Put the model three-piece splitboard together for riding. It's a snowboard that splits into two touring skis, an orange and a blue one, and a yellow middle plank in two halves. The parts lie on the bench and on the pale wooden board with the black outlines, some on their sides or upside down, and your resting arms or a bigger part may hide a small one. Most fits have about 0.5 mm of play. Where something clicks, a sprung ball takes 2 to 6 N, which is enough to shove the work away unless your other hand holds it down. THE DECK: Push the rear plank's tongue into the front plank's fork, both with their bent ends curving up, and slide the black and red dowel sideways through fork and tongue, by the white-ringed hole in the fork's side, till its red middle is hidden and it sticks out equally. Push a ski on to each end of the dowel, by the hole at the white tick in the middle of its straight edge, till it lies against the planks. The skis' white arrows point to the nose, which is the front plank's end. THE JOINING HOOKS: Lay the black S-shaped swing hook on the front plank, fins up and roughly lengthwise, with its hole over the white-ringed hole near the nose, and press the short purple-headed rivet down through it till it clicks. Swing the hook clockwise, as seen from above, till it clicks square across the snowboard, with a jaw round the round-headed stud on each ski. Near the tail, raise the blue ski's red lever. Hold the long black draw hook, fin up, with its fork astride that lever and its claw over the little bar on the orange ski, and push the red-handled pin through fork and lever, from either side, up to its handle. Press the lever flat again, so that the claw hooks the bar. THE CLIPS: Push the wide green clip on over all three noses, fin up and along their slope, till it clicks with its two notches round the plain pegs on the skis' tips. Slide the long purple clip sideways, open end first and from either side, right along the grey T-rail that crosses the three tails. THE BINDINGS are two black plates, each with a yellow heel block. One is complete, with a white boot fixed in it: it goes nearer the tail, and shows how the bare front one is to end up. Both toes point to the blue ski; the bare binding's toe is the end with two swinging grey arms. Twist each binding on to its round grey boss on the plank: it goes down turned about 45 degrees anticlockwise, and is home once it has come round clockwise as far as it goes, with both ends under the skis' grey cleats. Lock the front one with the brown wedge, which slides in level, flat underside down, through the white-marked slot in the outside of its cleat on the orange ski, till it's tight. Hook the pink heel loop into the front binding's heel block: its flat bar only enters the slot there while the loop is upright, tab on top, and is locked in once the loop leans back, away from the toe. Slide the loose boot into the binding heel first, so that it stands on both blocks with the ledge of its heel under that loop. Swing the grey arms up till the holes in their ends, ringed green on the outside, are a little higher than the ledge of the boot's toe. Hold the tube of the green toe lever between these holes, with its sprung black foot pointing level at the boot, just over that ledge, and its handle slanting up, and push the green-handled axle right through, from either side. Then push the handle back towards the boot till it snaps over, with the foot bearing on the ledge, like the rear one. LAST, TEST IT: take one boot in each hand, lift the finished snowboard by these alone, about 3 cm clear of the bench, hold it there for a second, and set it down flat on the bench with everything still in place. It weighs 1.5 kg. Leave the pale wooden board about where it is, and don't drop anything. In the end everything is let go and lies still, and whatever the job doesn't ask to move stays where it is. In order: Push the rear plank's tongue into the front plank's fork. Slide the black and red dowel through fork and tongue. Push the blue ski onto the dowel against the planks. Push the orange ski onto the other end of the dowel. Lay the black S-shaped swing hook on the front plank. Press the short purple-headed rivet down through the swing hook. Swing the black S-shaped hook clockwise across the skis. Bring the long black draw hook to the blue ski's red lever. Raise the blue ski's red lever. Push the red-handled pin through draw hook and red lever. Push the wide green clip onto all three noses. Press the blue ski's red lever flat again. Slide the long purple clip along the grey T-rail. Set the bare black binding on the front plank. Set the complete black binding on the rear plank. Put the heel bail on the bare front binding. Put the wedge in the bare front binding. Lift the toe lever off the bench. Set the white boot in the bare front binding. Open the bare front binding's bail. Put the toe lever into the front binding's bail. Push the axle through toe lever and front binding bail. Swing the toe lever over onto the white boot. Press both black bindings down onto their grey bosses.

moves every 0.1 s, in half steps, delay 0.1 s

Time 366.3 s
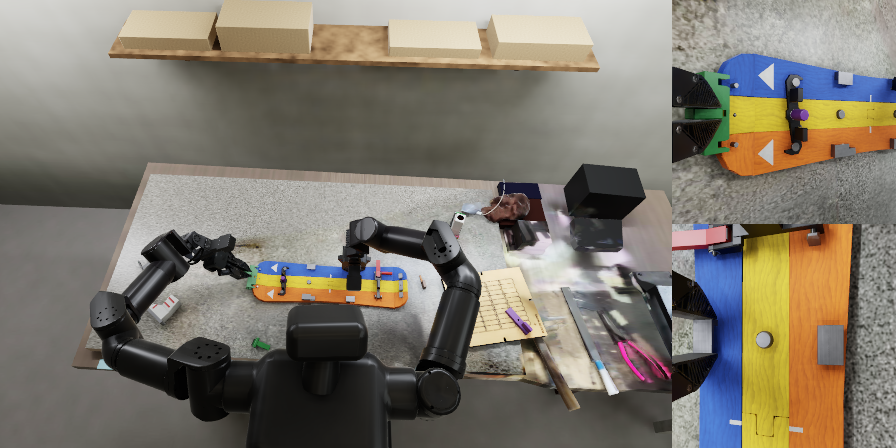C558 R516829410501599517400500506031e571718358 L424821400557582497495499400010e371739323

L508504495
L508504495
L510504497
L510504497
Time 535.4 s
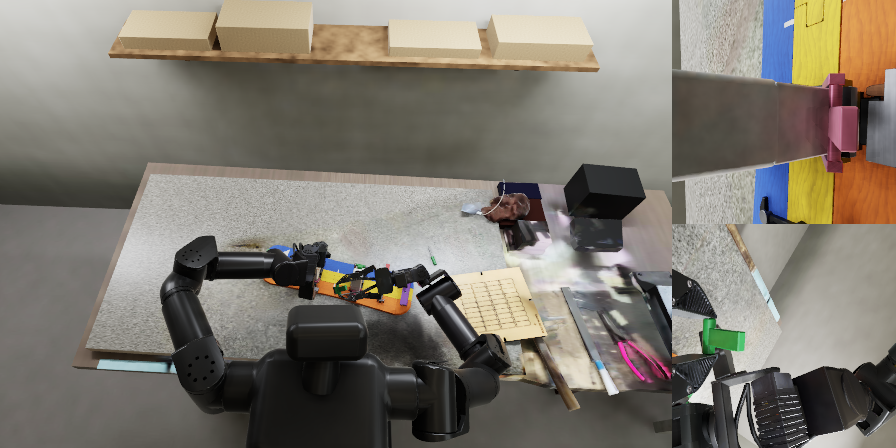C558 R501793375402517486480456588032e594771310 L487820429515571569402500521000e406733358

L489526481492502505526
L489520483494500504526
L491512485494500504526
L491506487494500502513
L493496490496502502513
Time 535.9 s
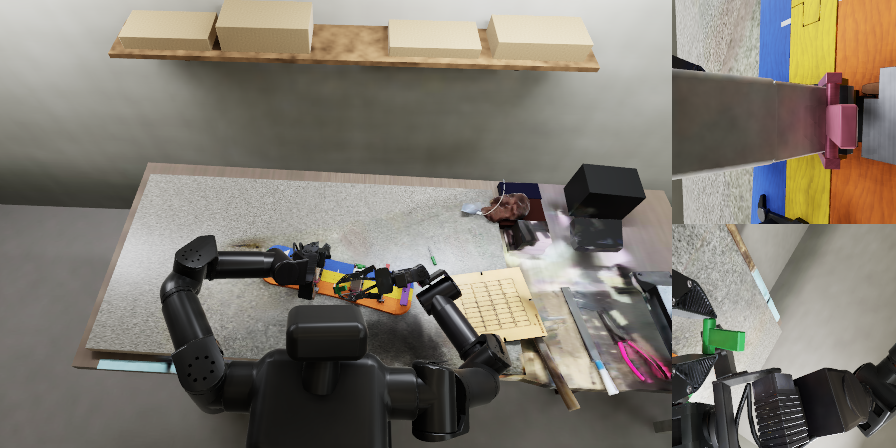C558 R501793375402517486480456588032e594771310 L487820429514572568402500521026e406733358

L494484496498500502509
L496476502498500502512
L498470506496500500508
L498472504484500503511
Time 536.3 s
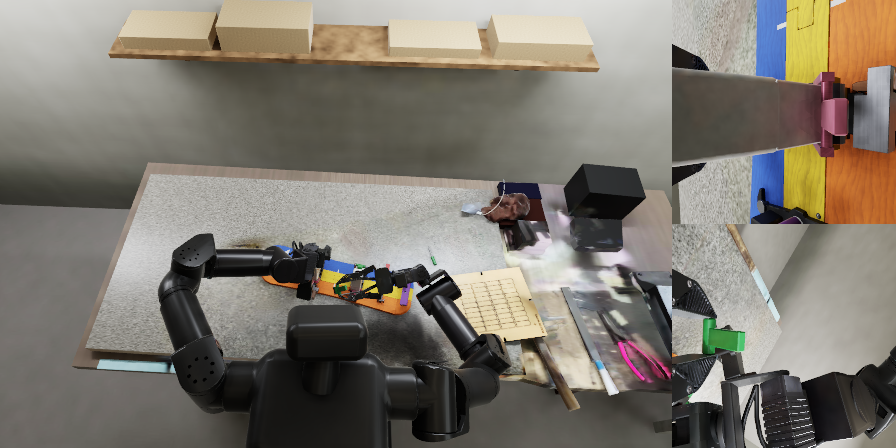C558 R501793375402517486480456588032e594771310 L486819427514575565402499522038e406731359

L498476500474500506507
L502470506472500506507
L504472504470500506505
L504474506470500506506
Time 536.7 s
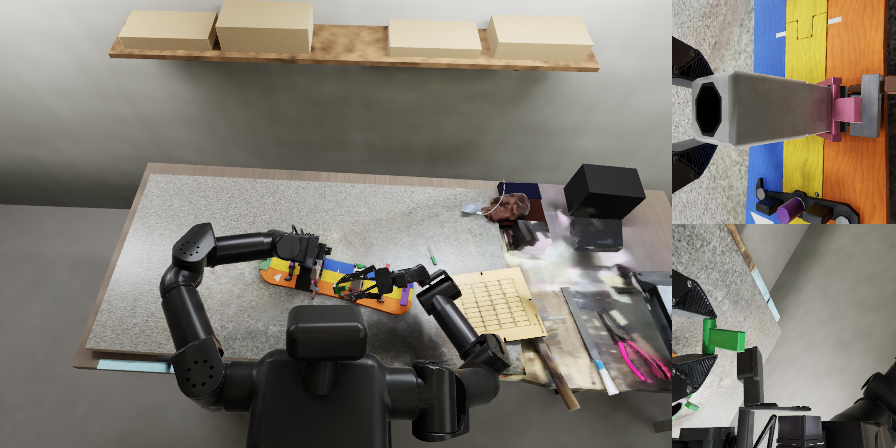C558 R501793375402517486480456588032e594771310 L485817424510587548403499522047e410724361

L504476506471500508500
L502478504471500508505
L504478502468502506500
L502486506482500503500
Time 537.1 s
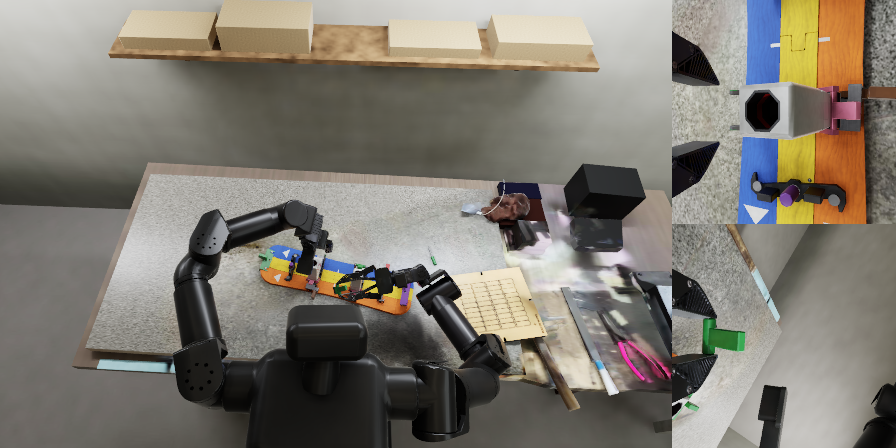C558 R501793375402517486480456588032e594771310 L485814423505597525403499523052e421719365

L503492512
hold
hold
hold
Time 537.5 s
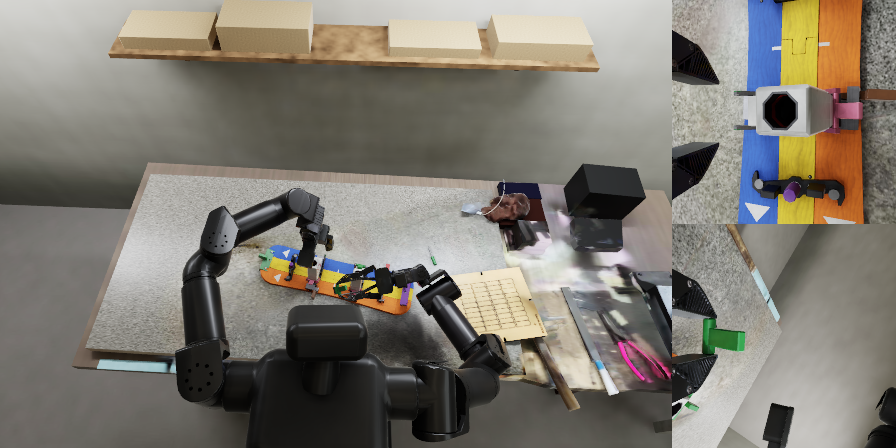C558 R501793375402517486480456588032e594771310 L485813424504598520403499523054e426718366

hold
L499506492
L499516484
L497514486
L495516484
L495520484
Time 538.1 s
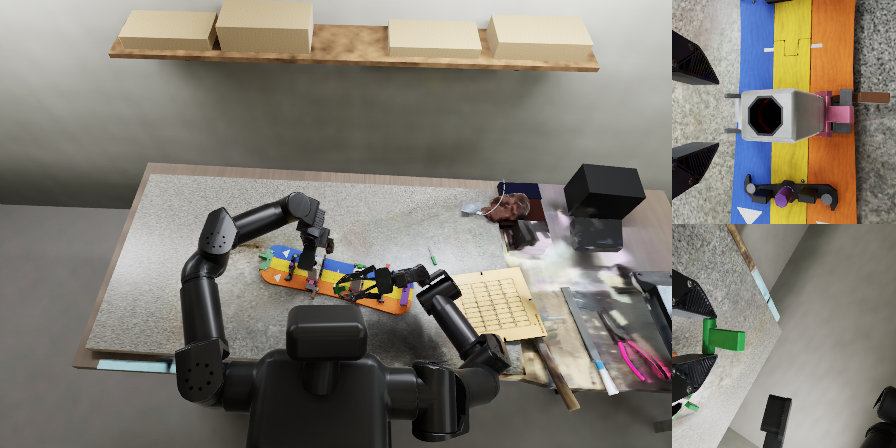C558 R501793375402517486480456588032e594771310 L486815422504598521403499523054e425719365

L495528488
L496532496
L500520500
L502520500
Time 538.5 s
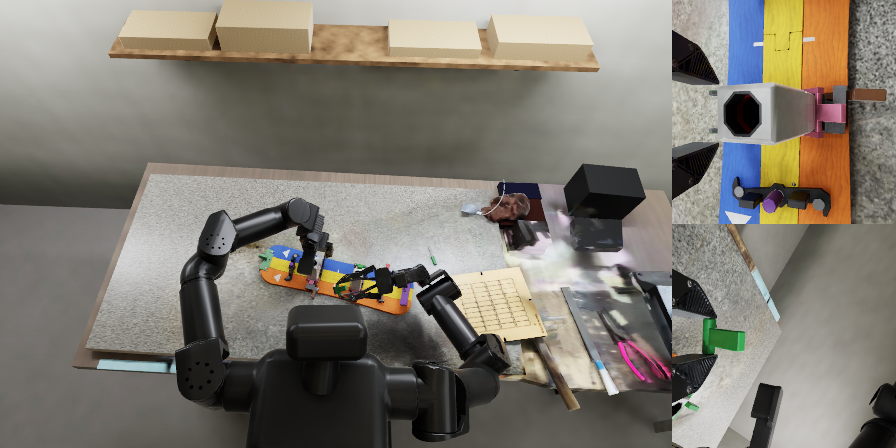C558 R501793375402517486480456588032e594771310 L485819420504598521403499523054e424721365

L502522504
L500520502
L502512498
L502508500
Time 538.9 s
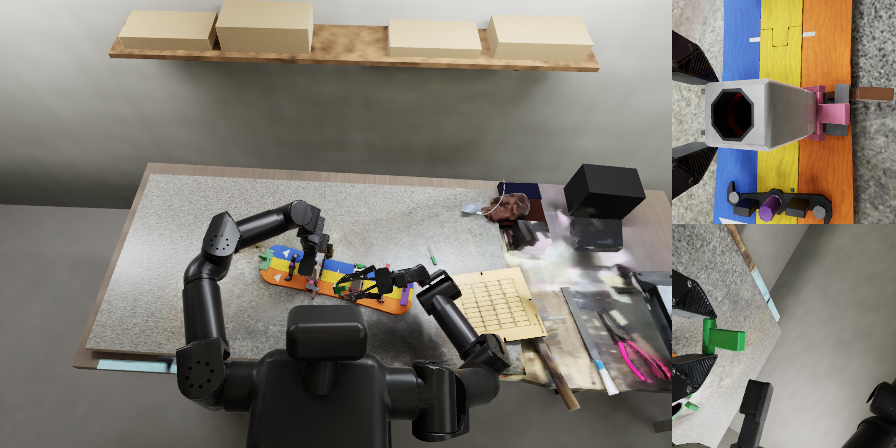C558 R501793375402517486480456588032e594771310 L485823421504598521403499523054e426723365

L500506500500498500460
L500504498500498500460
L500502498498500500460
L500502496498500500460
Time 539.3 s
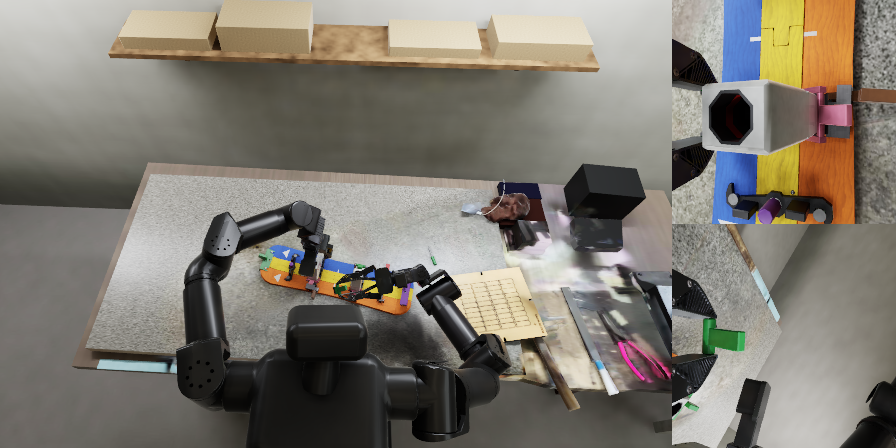C558 R501793375402517486480456588032e594771310 L485823421504598521402499522043e426724365

L500502498500500500460
L500502498500500500460
L498502494
L495502490
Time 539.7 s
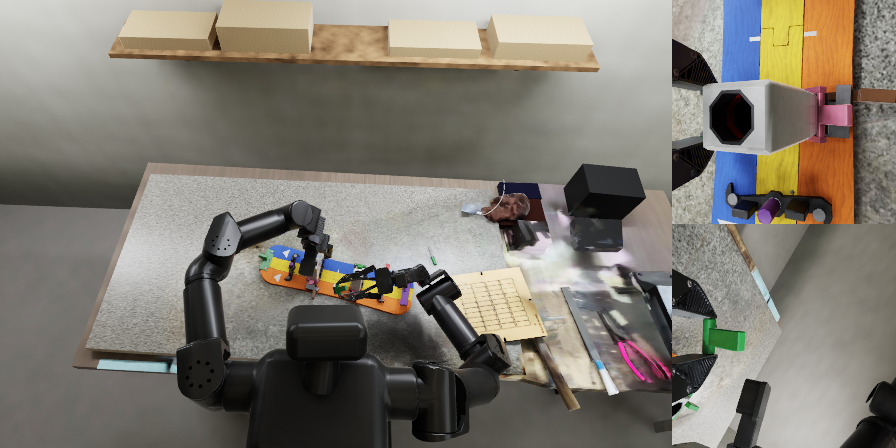C558 R501793375402517486480456588032e594771310 L485823421504598521402499522043e425724365

L491500485500498500490
L489500481502496500490
L491502483e470510494
L491502485500498500490e471512492
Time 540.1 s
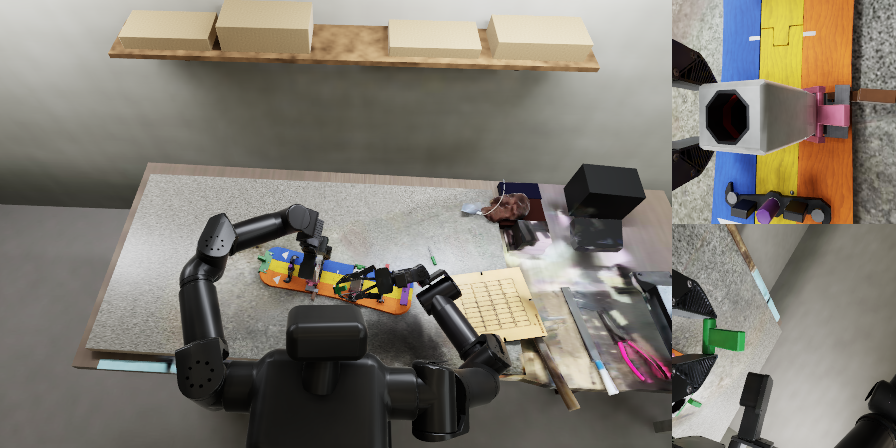C558 R501793375402517486480456588032e594771310 L484823419503597523402499520043e422724365

L491502483502496498490
L489502483
L491502485
L491502489500498500490
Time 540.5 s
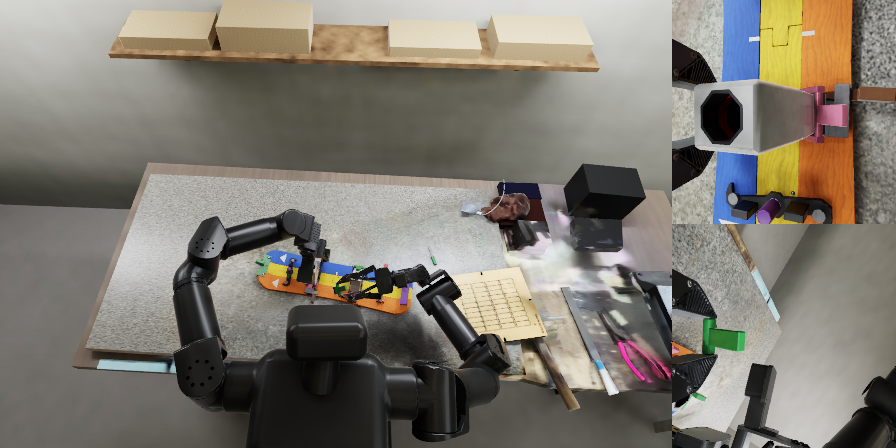C558 R501793375402517486480456588032e594771310 L483823417504597524402500518043e417725363

L491502489
L491502487502498500490
L491502487
L491502487
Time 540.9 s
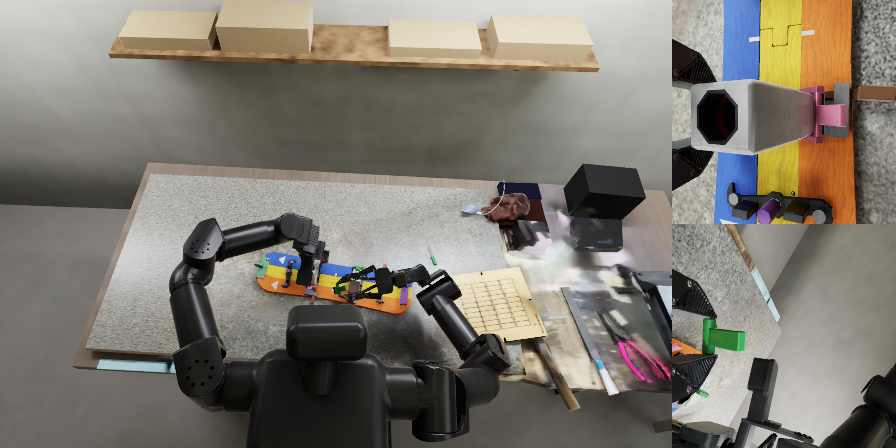C558 R501793375402517486480456588032e594771310 L482823416504596526401500516043e415726363

L491502489500498502490
L491502489
L491502489502498500490
L491502489
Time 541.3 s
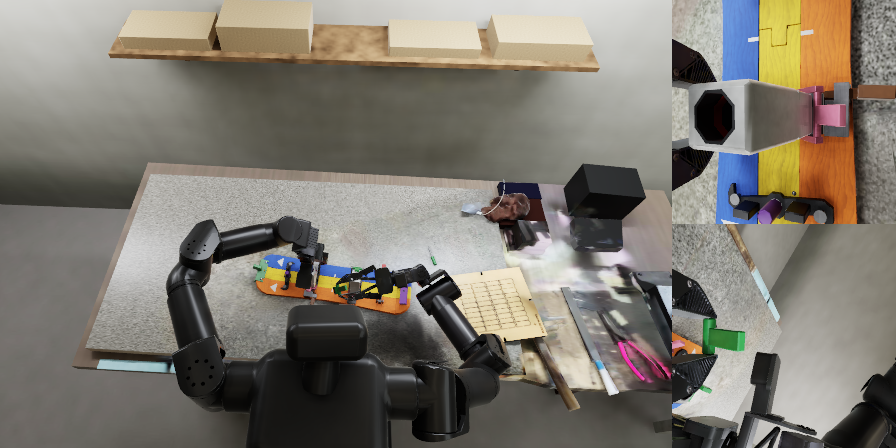C558 R501793375402517486480456588032e594771310 L481823415504596527401499515043e412726362

L491502489502498500490
L491502489
L491502487504498500490
L491502489506498500490
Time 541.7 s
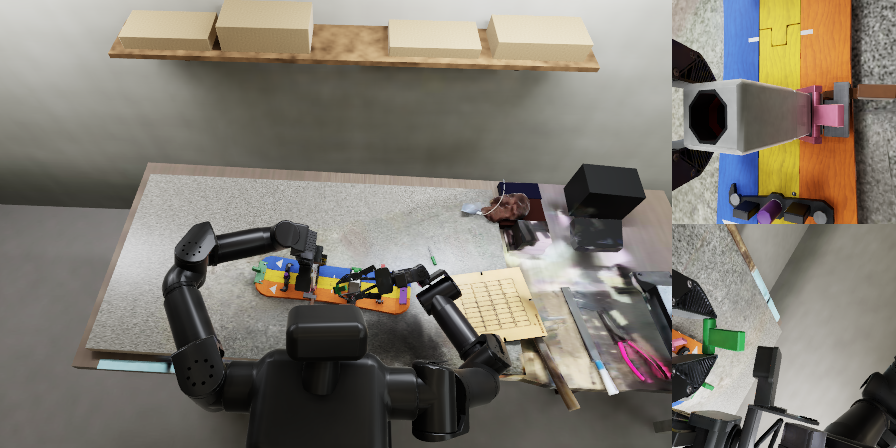C558 R501793375402517486480456588032e594771310 L480822413504595530401500514043e410726361

L493502490
L496502494502502500490
L496502496
L496504494
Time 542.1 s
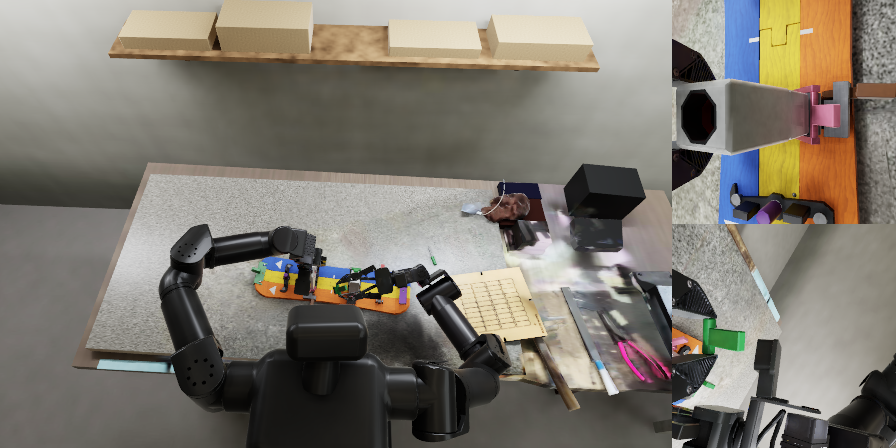C558 R501793375402517486480456588032e594771310 L480822413505594533401500514043e407727360

L496504496
L496504496
L496504496
L496504496
L496504496
L496504496
L496502496
L496502496
L496502496
L498502496
L498502498
L498502498
L498502498
L498502498
L498502498
L498502498
L498502498
L498502498
L498502498500500502514
L500500498500500502514
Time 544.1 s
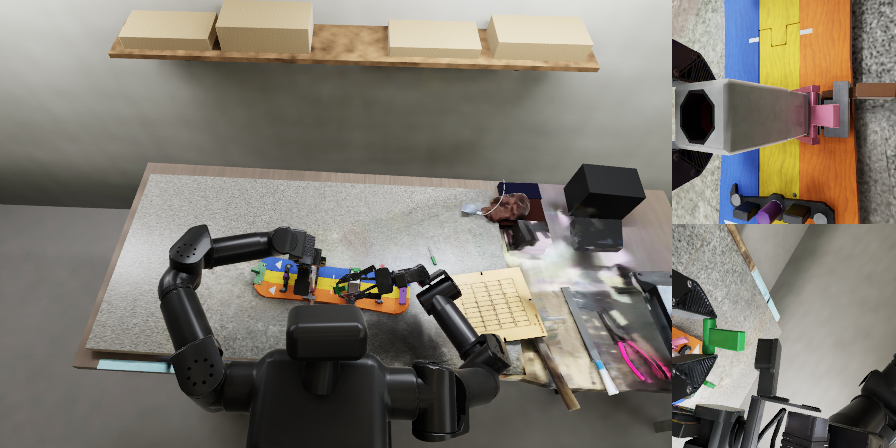C558 R501793375402517486480456588032e594771310 L480822413505594533401500514043e407727360

L500490500500500500513
L506472506502500498506
L507462510
L509460511
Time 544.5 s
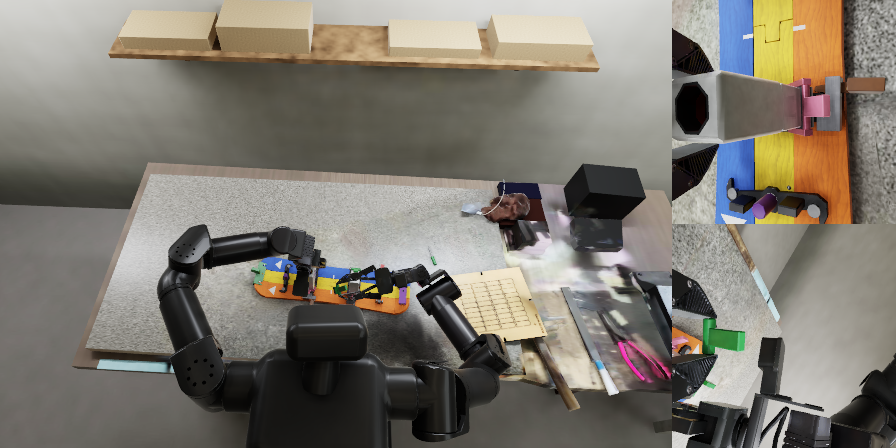C558 R501793375402517486480456588032e594771310 L479821411503595532401499514056e406726360

L507462512
L507460512
L507460510
L507460510
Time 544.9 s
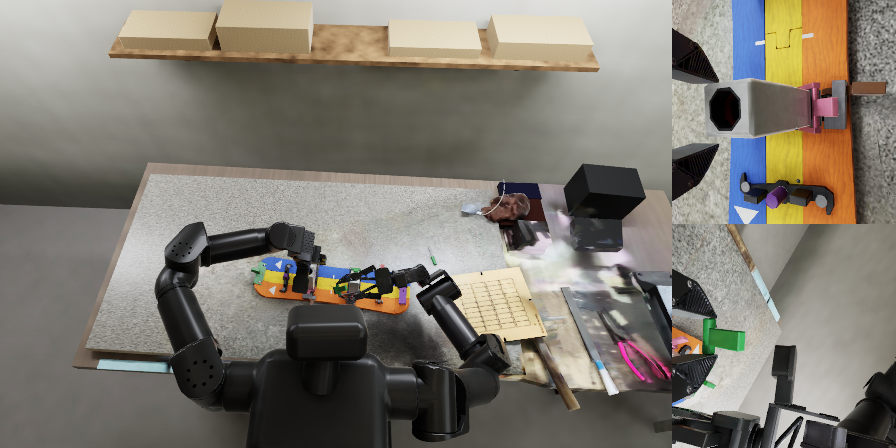C558 R501793375402517486480456588032e594771310 L479816411503595532401499514056e406724360

L507472510
L507482512
L507488508
L507490508
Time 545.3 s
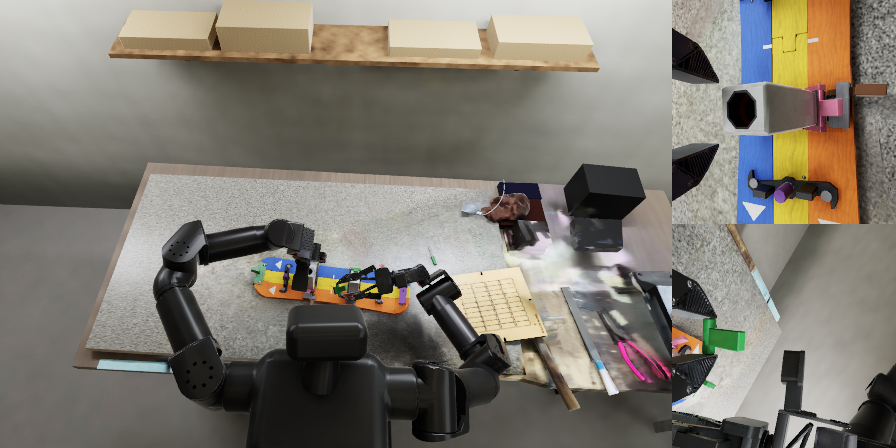C558 R501793375402517486480456588032e594771310 L479812412503595532401499514056e405722359

L507490508
L507490508
L507490508
L507490508
L504492506
L504494504
L502496502
hold
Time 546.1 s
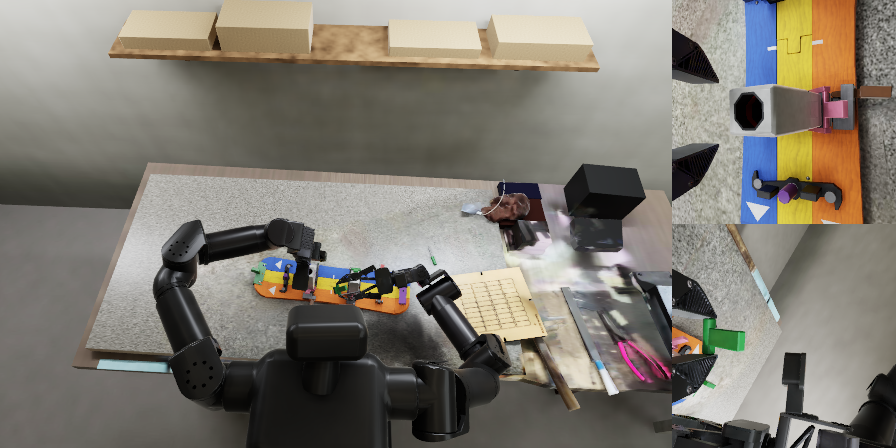C558 R501793375402517486480456588032e594771310 L479811413504594533401499514056e405721359

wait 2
L512486495502506498500e498494500
L537452479506526494500e492480497
L563408457513548491500e481460493
L574374435521564490500e473446486
L564364411526574492500e467438480
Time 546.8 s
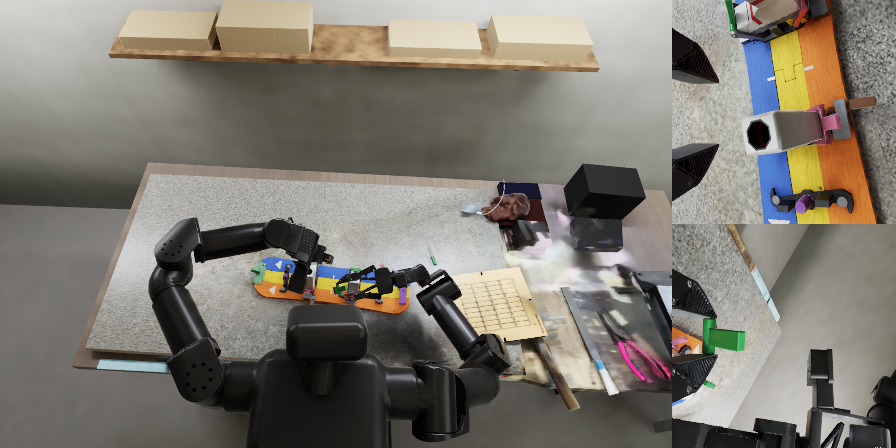C558 R501793375402517486480456588032e594771310 L488800405516592536407502538056e403717358

L541374401530576498500e464438476
L517396407530568506500e468442474
L503424424525554508500e476454480
L497454456516532505500e485472485
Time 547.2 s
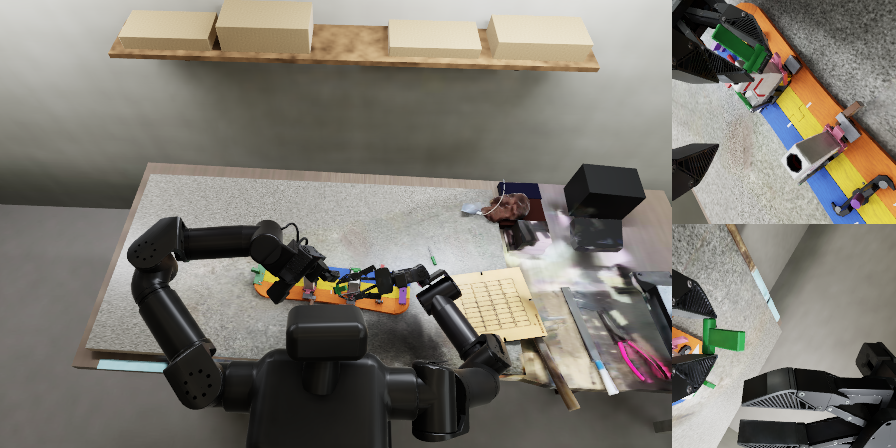C558 R501793375402517486480456588032e594771310 L496778386535585539438490578056e397706354

L497480484508512501500e491488493
L500494498
L500498500
hold
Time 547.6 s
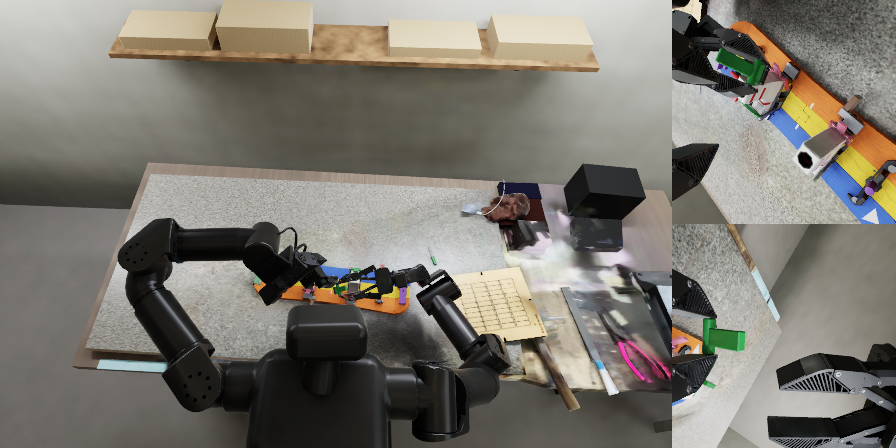C558 R501793375402517486480456588032e594771310 L496774382538584540446485583056e395703353

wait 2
L507510485508510503500e504504504
L525526452527534508500e513510511
L542536417537554507500e521518517
L538530413527548506500e519518515
L518516449508524503500e511510509
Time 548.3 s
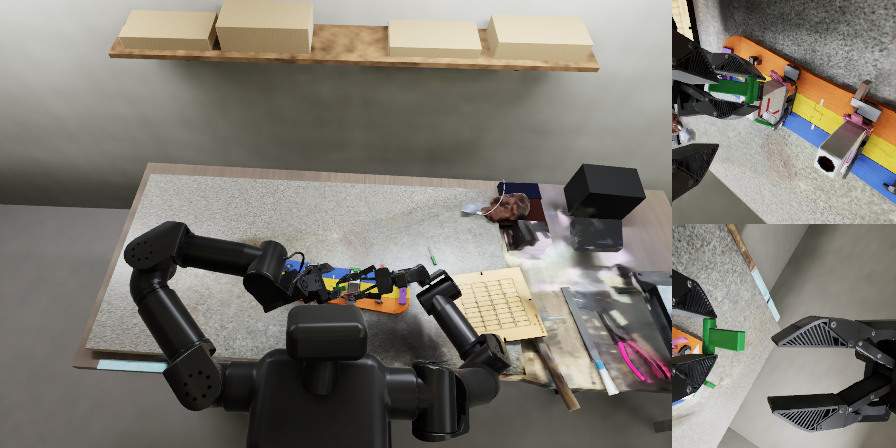C558 R501793375402517486480456588032e594771310 L501777373545577546468466588056e397705354

L505506486500506500500
hold
hold
hold
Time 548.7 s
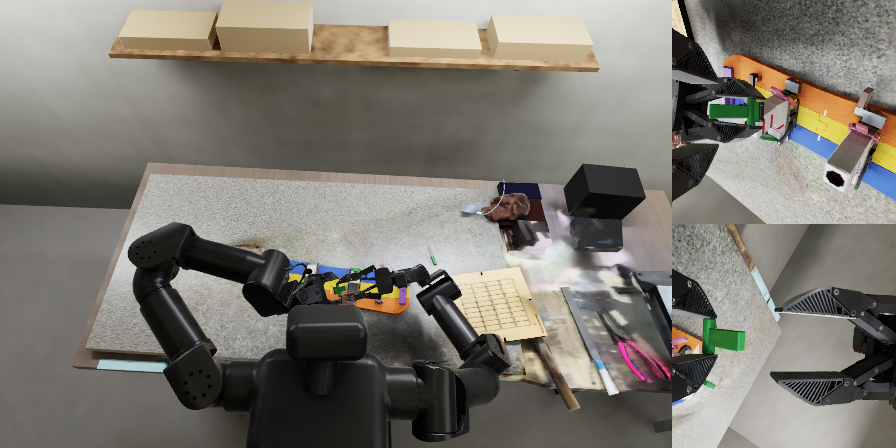C558 R501793375402517486480456588032e594771310 L502778369547576544474464590056e398706355

hold
L504506502502500500483
L508510503502500500483
L508514501500502500486
L504510502500500500494
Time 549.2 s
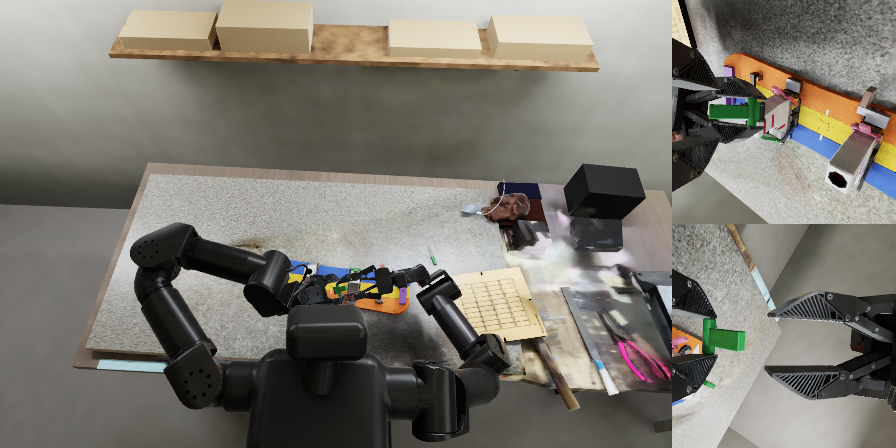C558 R501793375402517486480456588032e594771310 L503779370548575545474463589042e399707356

L502510502500500502492
L504510504500500502493
L504510504500500502495
L504512504
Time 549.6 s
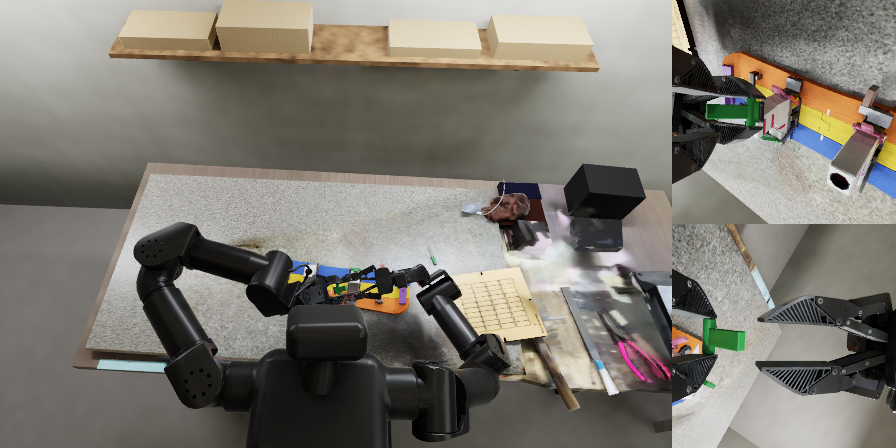C558 R501793375402517486480456588032e594771310 L504780370548575545474463589034e400708356

L504510504
L502508502
L502508502
L504510502
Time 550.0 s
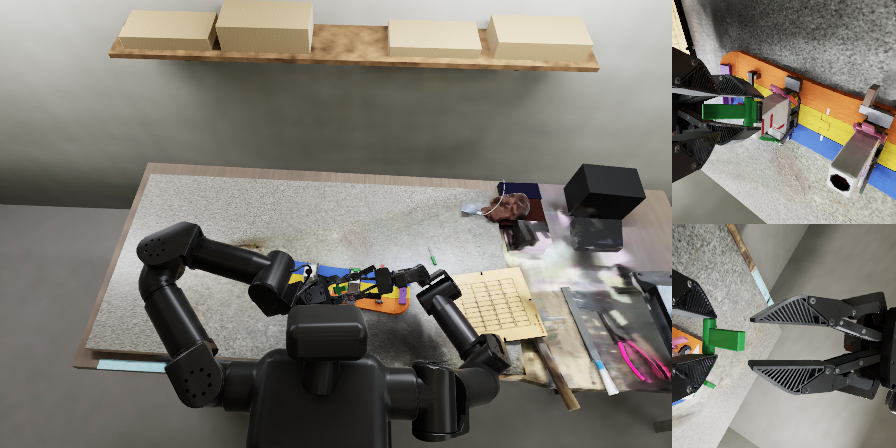C558 R501793375402517486480456588032e594771310 L505782371548575545474463589034e401708357

L504510502
L504510504
L504510504
L504510502
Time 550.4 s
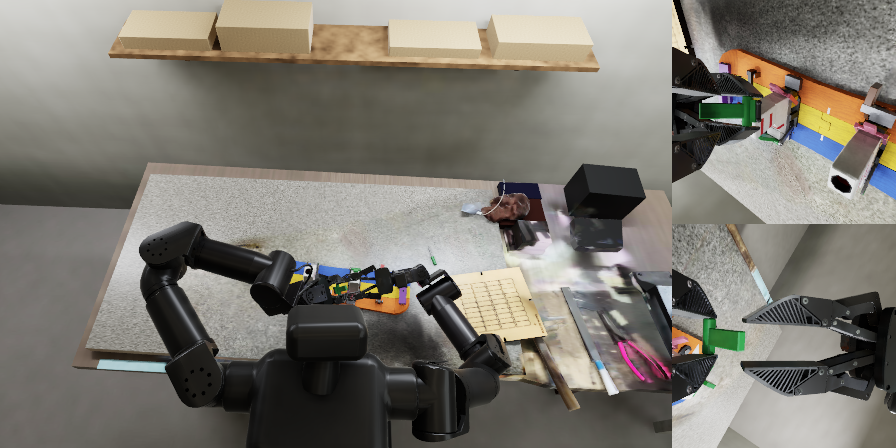C558 R501793375402517486480456588032e594771310 L506783372548575545474463589034e402709358

L504510502
L504510502
L502506500498500500466
L500504498498500500466
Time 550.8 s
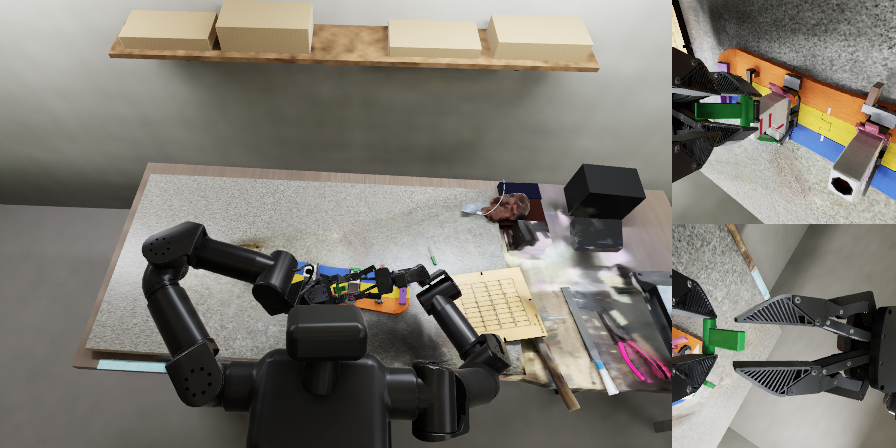C558 R501793375402517486480456588032e594771310 L506784373548575545474463589029e403710358

L500502500500500500476
L500502502500500500485
L500502502500500500485
L498502500500500500485
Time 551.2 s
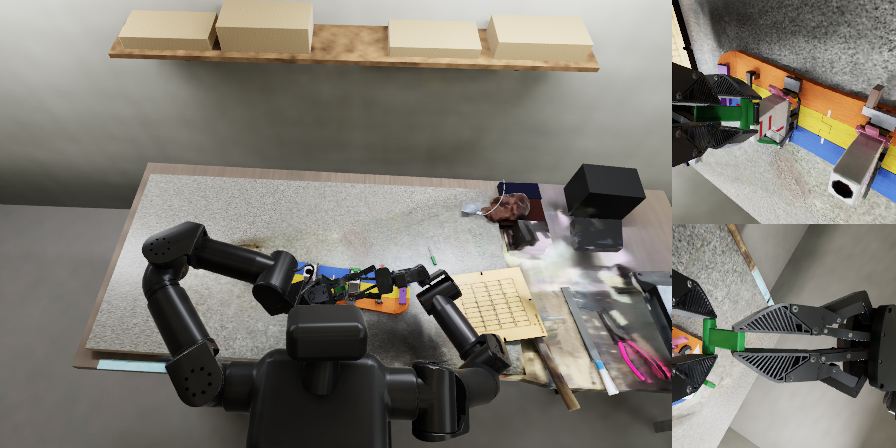C558 R501793375402517486480456588032e594771310 L507784372548576545475463590015e402710358

hold
hold
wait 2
R500500500500500500522
R500500500500500500522
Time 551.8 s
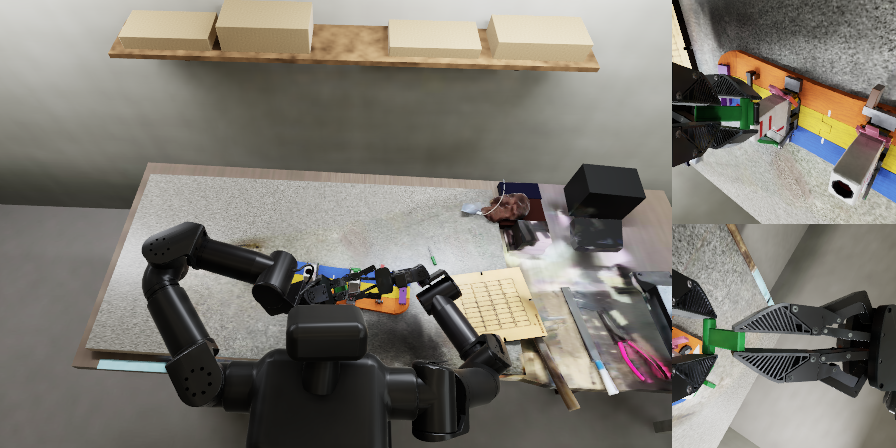C558 R501793375402517486480456588033e594771310 L506784372548576545474463590015e402710358

R500500500500500500520
R500500500500500500508
hold
hold
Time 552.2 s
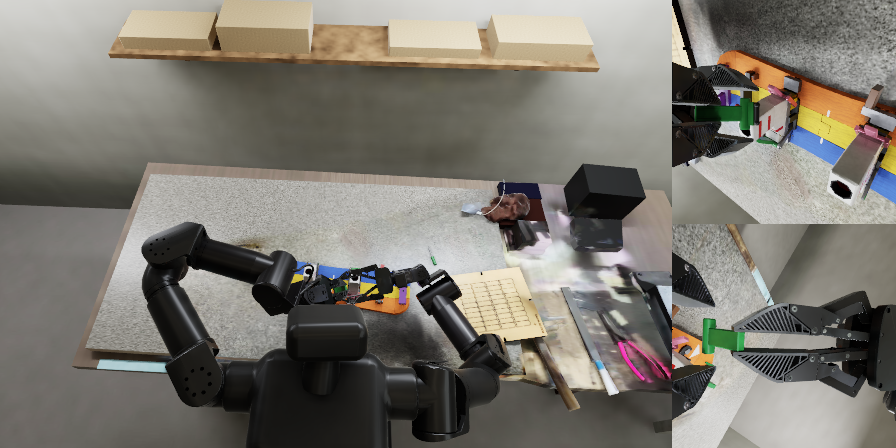C558 R501793375402517486480456588053e594771310 L506784372548576545474464590015e402710358

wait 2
R506498502
R512498503
R516498505
R516498505
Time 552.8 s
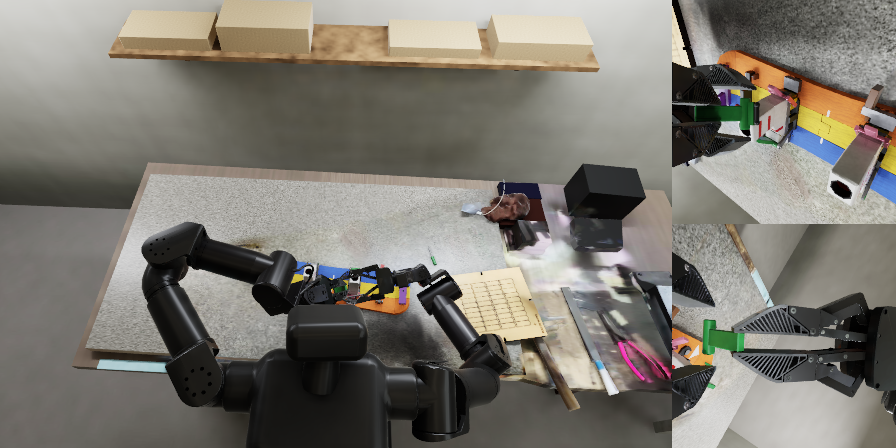C558 R502793375402516486480456588053e595771310 L506784372548576545474464590015e402710358

R516496505
R514498505
R512498505
R512498505
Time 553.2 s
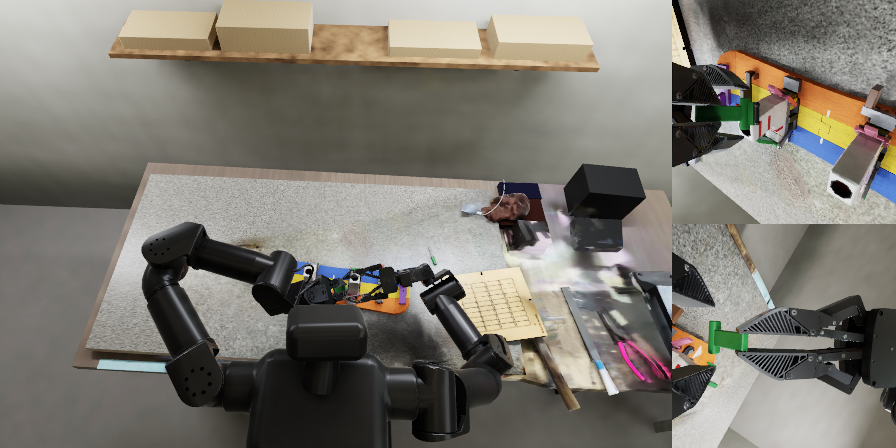C558 R505793375402516486480456588053e596771310 L506784372548576545474464590015e402710358

R512498505
R510498503
R508498503
R506498504
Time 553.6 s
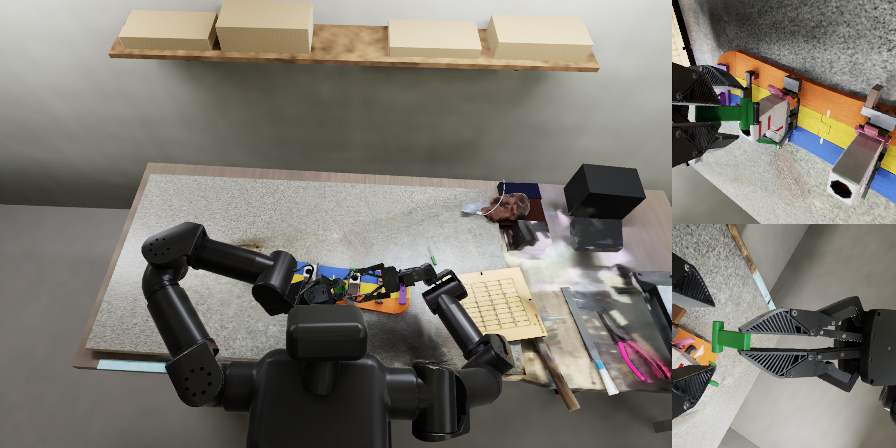C558 R507792376402517486480456588053e596770310 L506784372548576545474464590015e402710358

R506498504
R508498503
R508500503
R508500503
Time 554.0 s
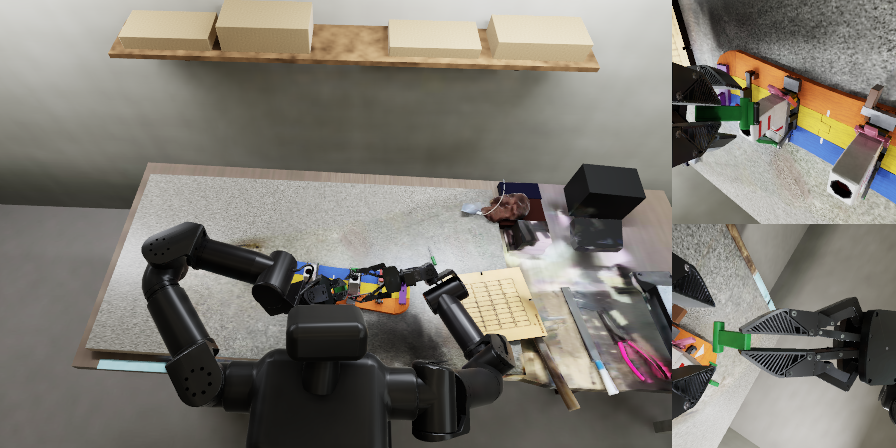C558 R507792376402516486480456588053e596770310 L506784372548576545474463590015e402710358

R508498503
R508498503
R508498503
R508498503
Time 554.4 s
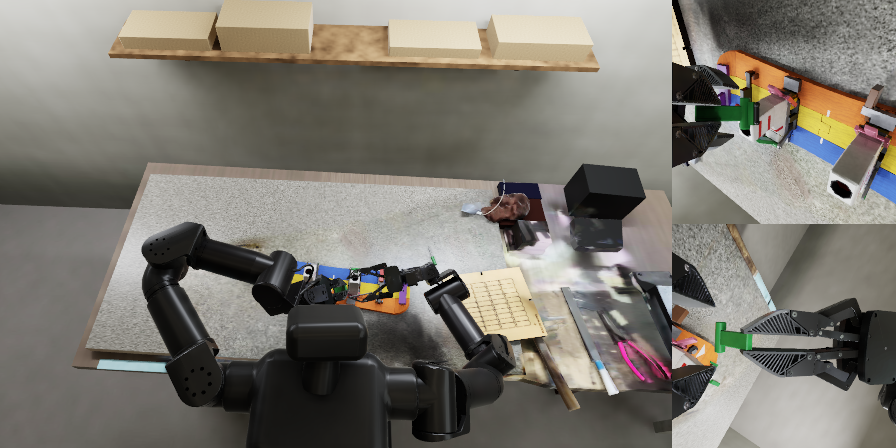C558 R508792376402516486480456588053e597770310 L506784372548576545474463590015e402710358

R508498503
R506498504
R506500504
R504500504
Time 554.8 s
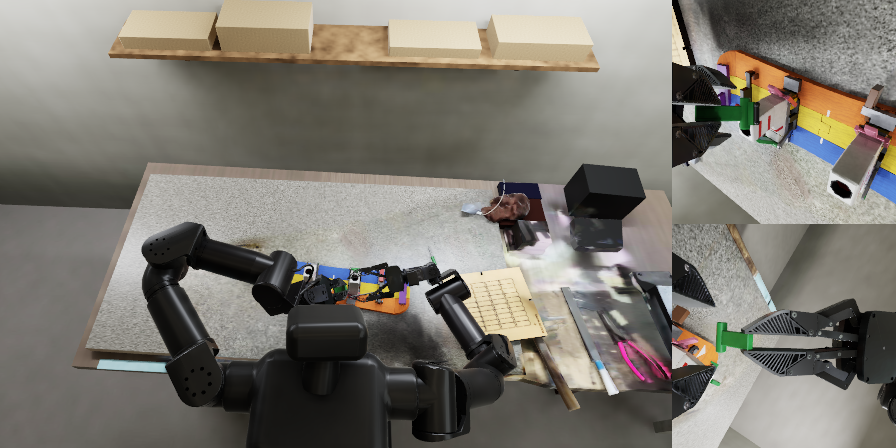C558 R509792376402516486480456588053e597769310 L506784372548576545474463590015e402710358

R504500504
R502498504
R502498504
R502498504
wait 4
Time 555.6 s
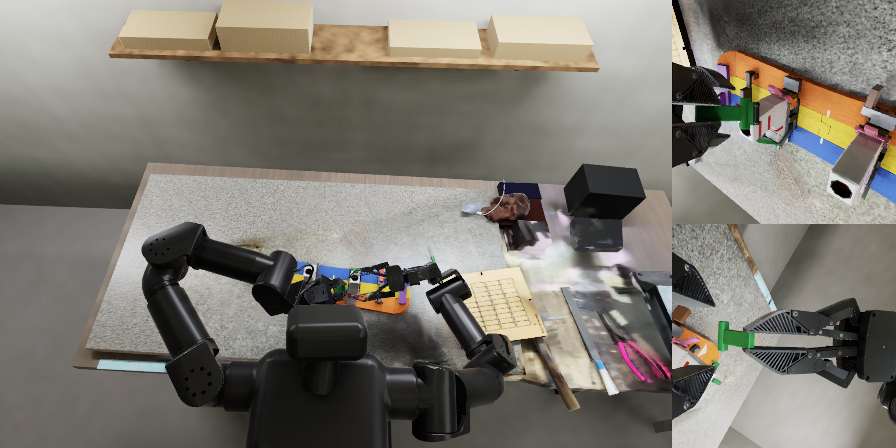C558 R510792376402517486480456588053e597769310 L506784372548576545474463590015e402710358

hold
R500498504498502500500e502498500
R503490520494508502500e504496500
R507482542488518505500e508494497
R512474561484526507500e512492495
R522472577480532507500e516488495
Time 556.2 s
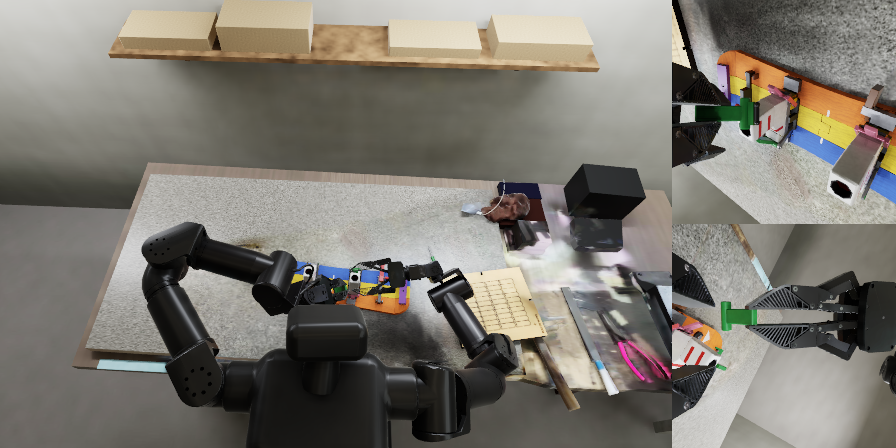C558 R511789383401513495490461592053e598768310 L506784372548576545474463590015e402710358

R533474592476540508500e518486493
R546478605472546508500e519484491
R558486608469550508500e521482490
R572498609466552506500e523480488
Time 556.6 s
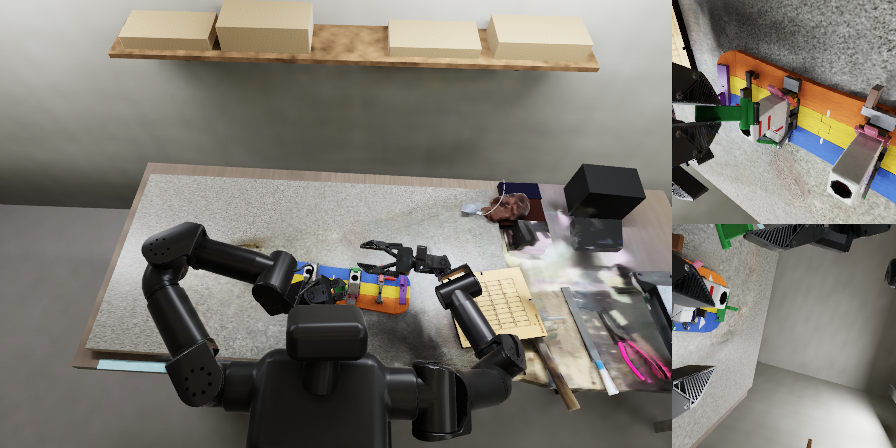C558 R519784404403508524522479595053e602765308 L506784372548576545474463590015e402710358

R584512604464554503500e523478488
R595526595462554499500e525476488
R602540577462554495500e525474488
R606554559461552491500e525472486
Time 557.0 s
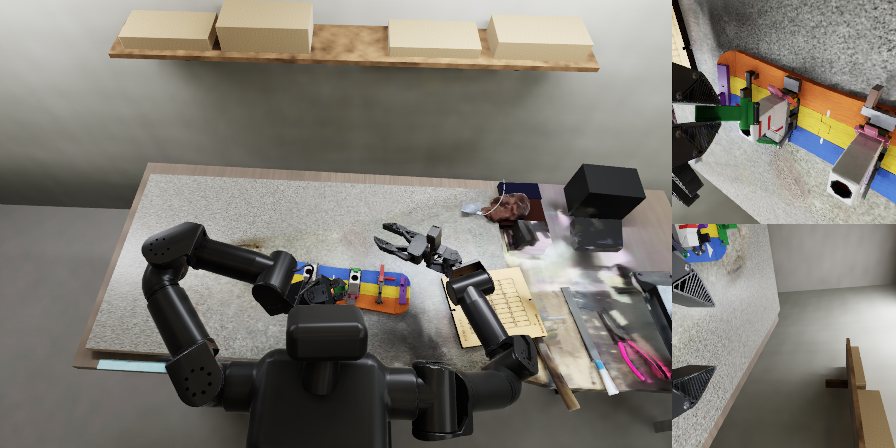C558 R537787426420518557559505581053e607761306 L506784372548576545474463590015e402710358

R607564535461548489500e523472488
R607568514459546485500e523472488
R604570493460540479500e521472488
R596564473462534477500e519472489
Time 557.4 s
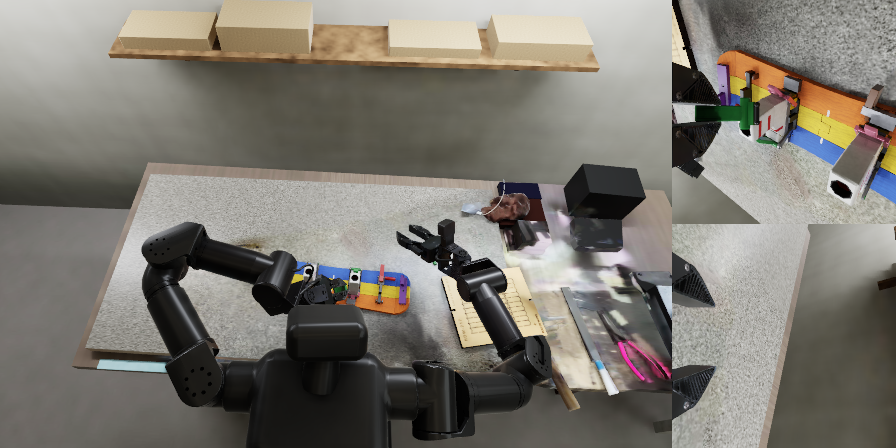C558 R563803432450548572586518548053e612754303 L506784372548576545474463590015e402710358

R591560457464530476500e519472489
R582552446468524474500e517474489
R576544440470518474500e515476491
R564534439472514476500e512480493
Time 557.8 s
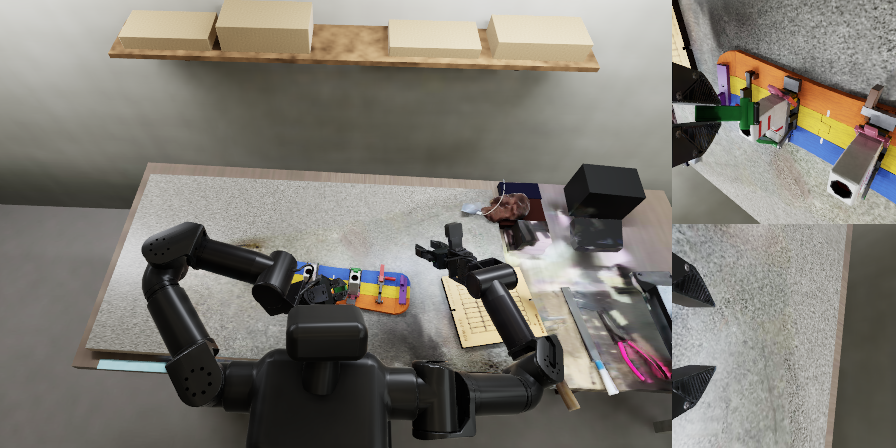C558 R581814422474572565596511526053e615749302 L506784372548576545474463590015e402710358

R556524446478512477500e510482493
R543516455483508483500e508486493
R531512464487504487500e506490496
R519506479493502490500e504494498
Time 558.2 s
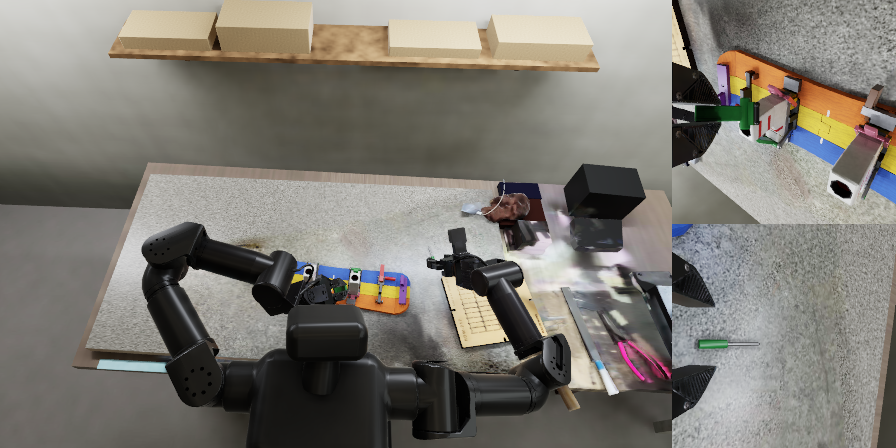C558 R590818414487581557598502519053e617747301 L506784372548576545474463590015e402710358

R507502489e502496498
R502504494
R500504496
hold
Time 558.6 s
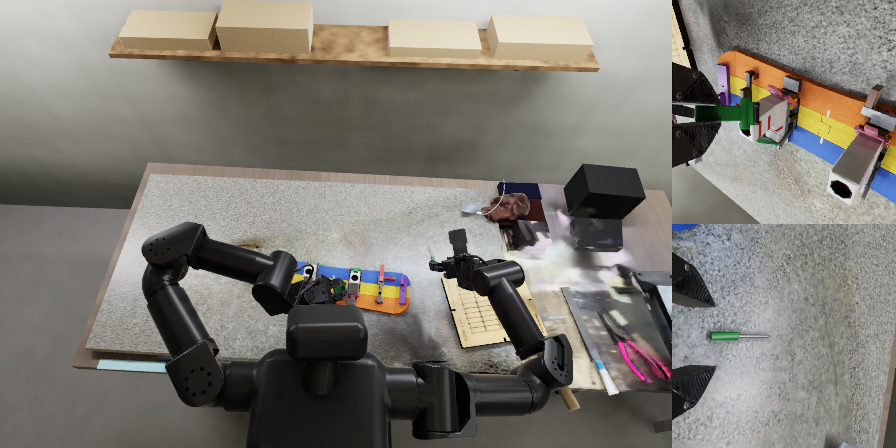C558 R592818412490583555598500519053e617746301 L506784372548576545474463590015e402710358

hold
R498512504498500500490
R497520508498500500490
R495524512500500500482
R497524512500500500487
